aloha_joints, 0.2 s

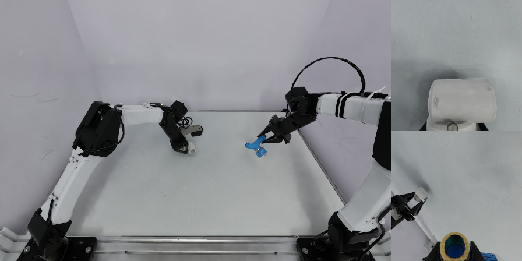R joints 8 97 72 -47 -36 50, 352 -255 158, 18 61 -77, -53 -60 -60, 27. L joints -36 140 114 -47 14 35, 416 57 30, 10 -36 -93, -95 -30 1, 42. Camera -186 7 653, 76 0 -65, 0 -100 1
[-0.622, 2.438, 1.991, -0.816, 0.241, 0.608, 0.44, 0.137, 1.691, 1.264, -0.812, -0.627, 0.876, 0.29]

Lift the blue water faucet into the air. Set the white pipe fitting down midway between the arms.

[-0.623, 2.452, 1.986, -0.792, 0.221, 0.576, 0.00, 0.137, 1.691, 1.264, -0.812, -0.627, 0.876, 0.00]
